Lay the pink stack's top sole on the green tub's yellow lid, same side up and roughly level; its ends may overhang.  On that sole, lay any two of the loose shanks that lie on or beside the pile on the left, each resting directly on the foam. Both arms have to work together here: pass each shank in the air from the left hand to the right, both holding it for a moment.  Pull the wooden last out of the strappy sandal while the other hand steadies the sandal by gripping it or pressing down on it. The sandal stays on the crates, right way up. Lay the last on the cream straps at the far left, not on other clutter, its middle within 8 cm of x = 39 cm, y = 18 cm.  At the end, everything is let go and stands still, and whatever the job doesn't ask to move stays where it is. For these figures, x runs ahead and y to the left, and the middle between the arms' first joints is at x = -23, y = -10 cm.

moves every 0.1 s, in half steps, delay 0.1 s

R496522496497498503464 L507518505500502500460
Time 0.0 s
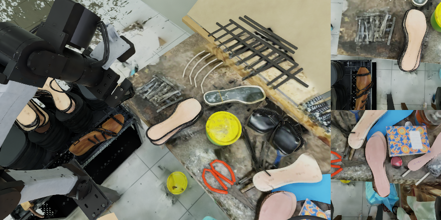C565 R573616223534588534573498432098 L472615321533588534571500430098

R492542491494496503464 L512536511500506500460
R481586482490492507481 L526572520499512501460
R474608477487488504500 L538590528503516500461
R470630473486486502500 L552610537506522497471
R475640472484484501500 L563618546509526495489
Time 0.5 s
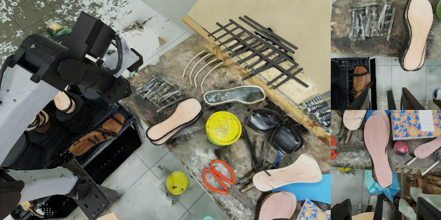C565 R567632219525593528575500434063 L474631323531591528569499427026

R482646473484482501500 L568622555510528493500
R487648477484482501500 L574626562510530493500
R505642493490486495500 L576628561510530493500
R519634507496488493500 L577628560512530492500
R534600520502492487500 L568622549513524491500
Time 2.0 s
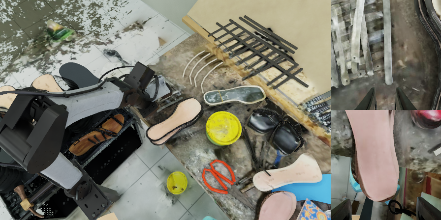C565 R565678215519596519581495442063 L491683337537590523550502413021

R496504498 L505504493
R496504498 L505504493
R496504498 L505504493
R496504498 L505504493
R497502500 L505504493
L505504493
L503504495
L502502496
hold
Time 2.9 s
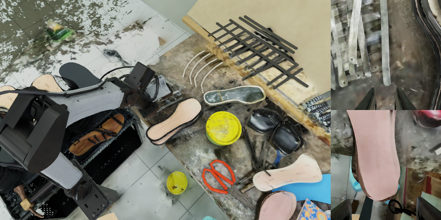C565 R564678215519596519582495442063 L492684337538590522549501413021

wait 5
R500516500
R501530504
R503542506
R505540509
R509530510503500495500
R512520511503500492500
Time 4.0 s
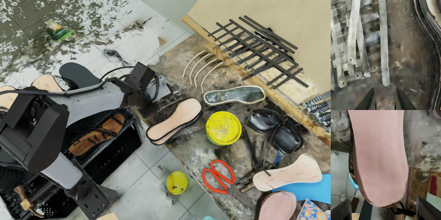C565 R563685215516597517583496444063 L492684337538590522549501413021

R512516511503502495500
R511514509503502495500
R509516508
R505518506
R507518505
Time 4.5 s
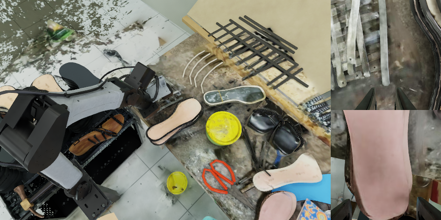C565 R564688216518597518583495445063 L492684337538590522549501413021

R507512505
R507506505
R505502503
R503502503
hold
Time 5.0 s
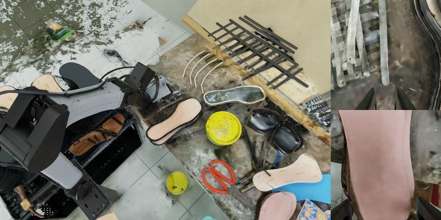C565 R565690217519597518583494445063 L492684336538590522549501413021

hold
hold
hold
R501502499500504500474 L510510505
R503500500500502500474 L519518507
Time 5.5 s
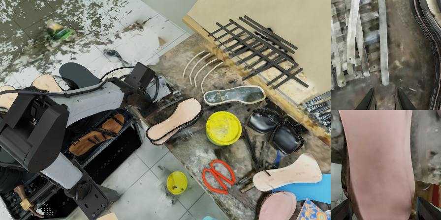C565 R565690217519596518583494444057 L492684336538590522549500413021

R501500501500502500485 L526526511500502500500
R503500500500502500489 L533520522
R503500500500502500489 L527502527507498496500
R503500500500502500489 L524488530510498493500
L517480528510496493500
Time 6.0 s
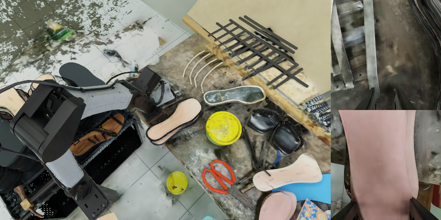C565 R564690217519596518583494444048 L494691335536592516546498411021

L513480526510496493500
L511482525509496495500
L510482523509496495500
L510484520507496496500
L510484520507496496500
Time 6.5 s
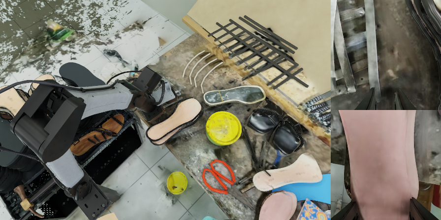C565 R564691217519596518583494444048 L495691336536591518546499411021

L509484522507496496500
L509484522507496496500
L510484520507496496500
L510484520507496496500
L510484520507496496500
L510484520507496496500
L509484522507496496500
L509486519507496496500
L505490514504496496500
L501494510
L501494507
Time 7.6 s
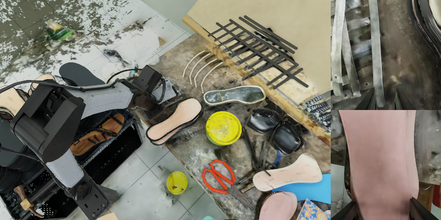C565 R564691217519597518583494444048 L496689337538591520546500411021

L501494507
L501494507
L501494507
L501494507
L500494506
L500494506
L500496506
L500496506
L498496504
R500480500 L498496504
R500464500 L498496504
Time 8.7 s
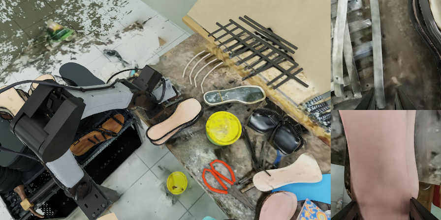C565 R564691217519597518583494444048 L496689338538590520547500412021

R500424500 L498496504
R497390500 L498496504
R490388536500482500490 L498496504
R475408568496466504490 L500496503
R460458605490448509490 L500496503
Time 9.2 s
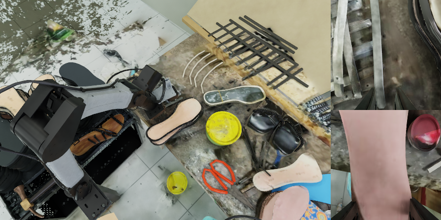C565 R568673223523595522584492447048 L496689338538590520547500412021

R458494621485440511490 L501496501
R463510630487436509490 L500496503
R471508636490432507490 L501496501
R476500645494430503490 L500496503
R476498647497428503490 L501496501
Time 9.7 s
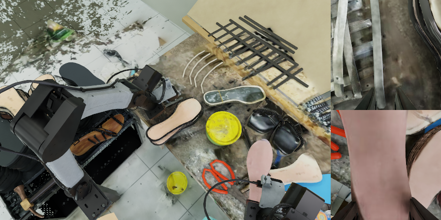C565 R564671251511597522598492483048 L496689338538590520547500412021

R471500644496426504490 L501502504
R467502637494426505490 L503506506
R467516607493436507490 L501510507
R466530579491444508490 L501516507
R470544530491462508490 L501522507
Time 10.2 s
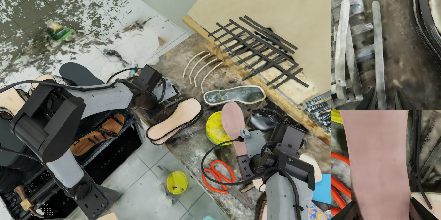C565 R563671282504597524597490524048 L497689338539590521547501412021

R476550503491476508490 L503524506
R478534490495486507490 L501518504
R481524493498490507490 L500512503
R482518495498492507490 L500506503
R482514495498492507490 L499506501
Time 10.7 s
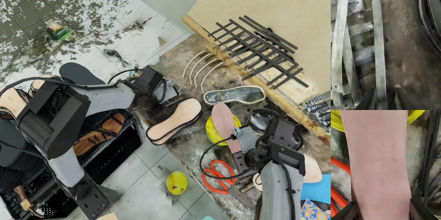C565 R562676285501598522594491534048 L497691339539590521547500412021

R482514495497492508490 L499508501
R481514493497494508490 L499508501
R481514493497494508490 L499508501
R481514493497494508490 L497508500
R481514493497494508490 L497508500
R481514493497494508490 L497506500
R481514493497494508490 L497506500
R483514493495494507490 L497506500
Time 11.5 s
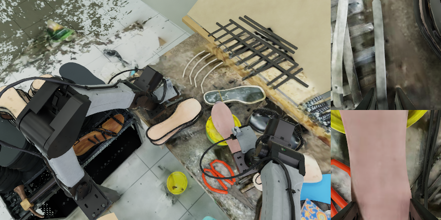C565 R562676285500597522593492535048 L498691339539590521547501412021

R488512492497496505490 L497506500
R491510492 L497506500
R493504493 L497506500
R496502496 L497506500
R497500497 L499504501
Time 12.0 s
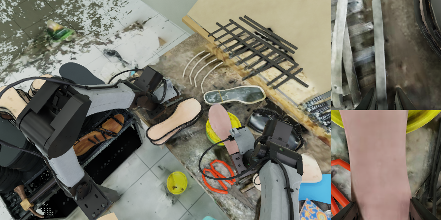C565 R560678285498598521593494536048 L497692339539590521547500412021

R497500497
R497500497
R497500497
R497500497
hold
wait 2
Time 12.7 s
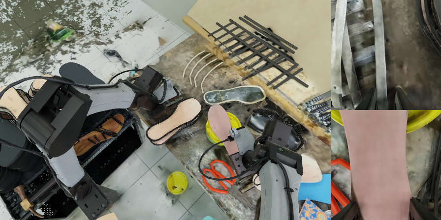C565 R560678285497598521593495536048 L497692339538590521547500412021

hold
R499498499500500500521 L499500499501500501479
R499496499500500500521 L499500499501500501479
R499496499500500500514 L499500499500500500491
L500500497500500500491
L500500497500500500491
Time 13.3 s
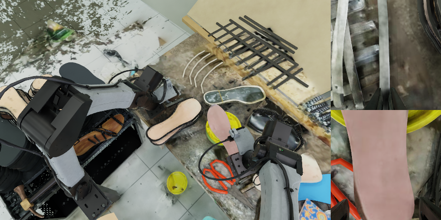C565 R560679284497598521593495537068 L497692339538590521548501412009

hold
R500480500
R500464500
R495434512510494505500 L500480497
R491408526519488510500 L499460499
R481420544537478520500 L500412500500502500491
R472438552548472530500 L499368501
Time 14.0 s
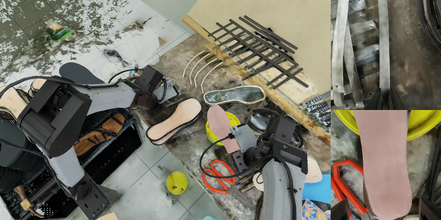C565 R558673286492597523592498540068 L497691339537591520548500412009

R464458559556466538500 L510336496501520499491
R467468568563464540500 L515332484500536500491
R465470569563466537478 L528386462496560504491
R464476567562466536478 L533440438488576508491
R469482555551472530488 L539488427485588511491
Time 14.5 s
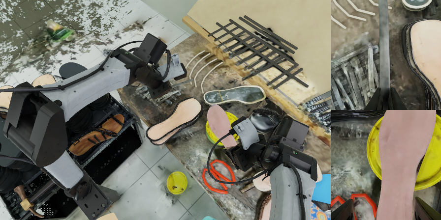C565 R551667296465581546582503556052 L503662345544587521533506406009

R478490544538478525500 L548516428485594511491
R491498529525486516500 L555522427487598509491
R499500520516492509500 L559512428490600504491
R505500512511496506500 L559502431490600501491
R508500509507498505500 L556502431490600501491
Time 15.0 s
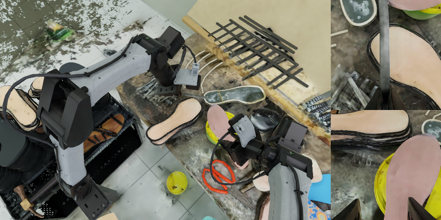C565 R546666301451567555575501566046 L515663339542590495479504402009

R509504508 L558504421489600502491
R511506506 L560508408487600504491
R511506506 L558506391486578505491
R512504505 L552502381484556506491
R512504505 L533496387483532508491
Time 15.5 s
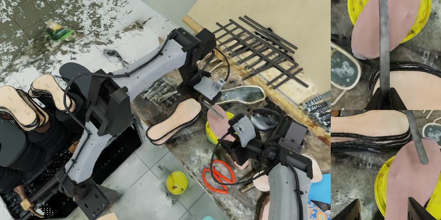C565 R546665302449566555574501567046 L532665330534591476431507428009

R511504506 L529490407486516505491
R511504506 L512494438486506505491
R511504506 L501496459486500505491
R511504506 L494496473487498504491
R511506506 L493496474487498504491
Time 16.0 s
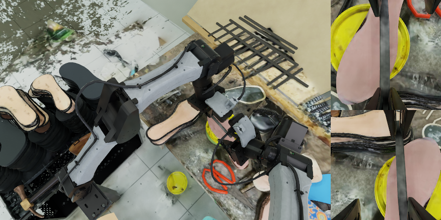C565 R546665302449566555574501567046 L538665319530591471422505437009

R511504506 L493496474487498504491
R510506505 L493496474487498504491
R510504505 L493496474487498504491
R510504505 L491496475487498504491
R510504505 L491496475487500504491
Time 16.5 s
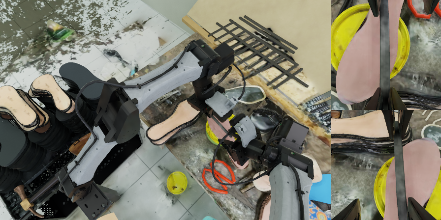C565 R546665302448565556574502567046 L538665319530591471423505437009

R508504503 L493496474487500504491
R508504503 L493496474487500504491
R507502505 L493496474487500504491
R505498503 L491496475487500504491
R505496503 L493496474487500504491
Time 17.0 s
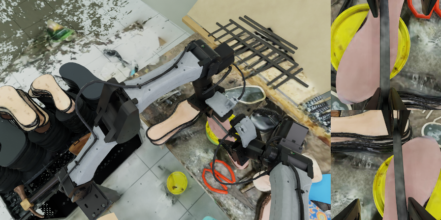C565 R546666302448565556574503567046 L538665319530591470423504436009

R505496503 L493496480489500502491
R505496503 L494496481490500504491
R505496503 L492498483490500504491
R505496503 L494498481491500502491
R505496503 L494498484491500502491
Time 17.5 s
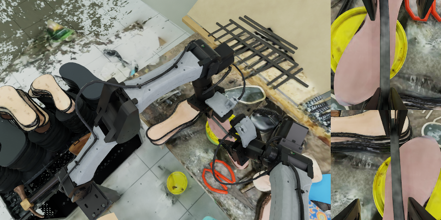C565 R547666302448565556574503567046 L538664318529590469423503436009

R505496503 L495500483491500502491
R503498503 L494500484491500502491
L494500484491500502491
L494500484491500502491
L495500483491500502491
L495500483491500502491
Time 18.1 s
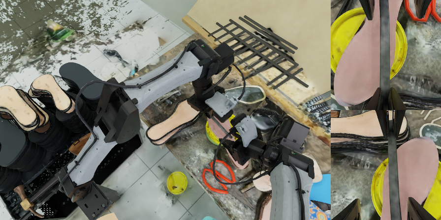C565 R547666302448565556575502567046 L538664318530590469423503436009

L494500484493500504491
L492500485493500504491
L491502487493500504491
L492502488493498504491
L492500488493500504491
R500500500500502500460 L494502487493500504491
R500500500500502500460 L494500487494500503491
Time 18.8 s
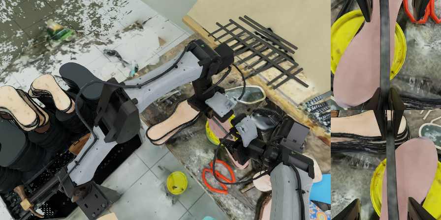C565 R547666303449565556575501566035 L538664317530590468423503436009

R500500500500500500477 L495500488494500503491
R496500496499500501492 L499502493
R496500496499500501493 L499502493
R493500495499500501493 L499502493
R493500495 L499502493
R496500496 L499500493
R496500496 L499502493
R496500496 L499502493
R496500496 L499500493
R496500496 L499502493
R496500496 L499500493
R496500496 L499502493
R496500496 L499502493
R496500496 L499502493
R496500496 L499502493
R497500494 L499500493
R499500496 L499500493
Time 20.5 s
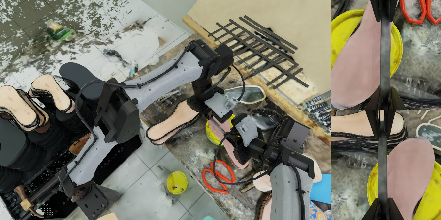C565 R548666303450565557575500566009 L537664317529590467423501437009

R499498496 L499498496
R499498496 L499498496
R497496497 L499496496
R497496497 L500496494
R497496497 L499496496
R500496497 L500496497
R499496496 L500496497
R499496496 L500496494
R497496497 L500496494
R497496497 L500496497
R497496497 L500496497
R500496497 L500496497
R500496497 L500496494
R500496497 L502496496
R497496497 L500496497497498500515
R497496497 L500496497497498500515
R497496497 L500496497497498500513
R500492500 L500496497
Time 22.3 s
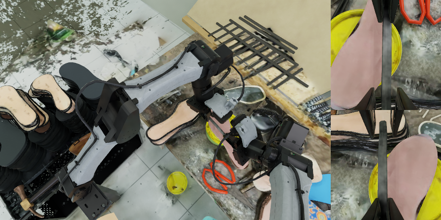C565 R548667302450565557575501566009 L537665316529590466423500436022

R501490501 L500496497
R501490501 L500496497
R501490501 L494480503
R501490501 L488464511
R501490501 L466446528500486500500
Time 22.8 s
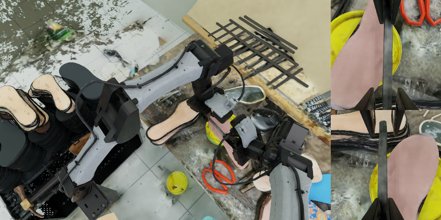C565 R547667302449565556575502566009 L537663316529589466423501436023

R501490501 L442442544499472501500
R512494508500518497493 L416464551497450503500
R522496515497538497493 L409466552500432497500
R534502523495554494493 L418466552506422492500
R545500538496562490493 L437468565514418485500
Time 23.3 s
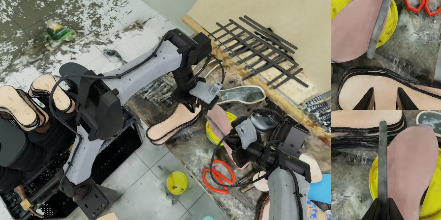C565 R549669301455568558581505558009 L523660323533589469442493419023

R540504545498548486493 L446480575516416485500
R532512541496532487493 L442492579513414488500
R527512533499518490493 L438498574513412491500
R523516528502510493493 L435500569515410492500
R520518528503506495493 L433504557516410491500
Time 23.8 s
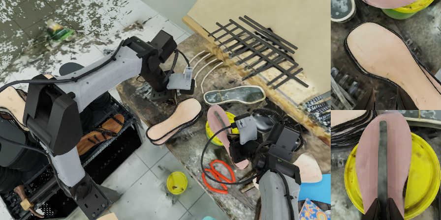C565 R552672304472573562593503538009 L507661331545589491491494401023

R515520529503504495493 L432508550516410491500
R513516526504502496493 L431520543517408492500
R511510525506500495493 L430526541517406492500
R509506525506500495493 L449554545520422493500
R507506523506500495493 L467574553520436493500
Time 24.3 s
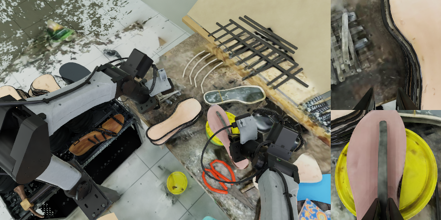C565 R554674305474574562593503536009 L492671332542589515542495410023

R507506523504500496493 L490566558520458493500
R506506522 L505552557520472493500
R505506520 L510520553522484494500
R505506520 L507500544520488495500
R505506520 L504490534517492498500
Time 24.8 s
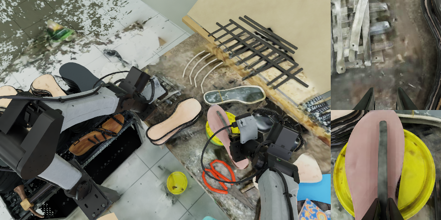C565 R554674305475574562594502535009 L489684336540588525560496420023

R505506520 L499490525513494499500
R505506520 L497494521511494501500
R506506522 L498494518511496501500
R505506520 L498494518511496501500
R505506517 L496496517510496502500
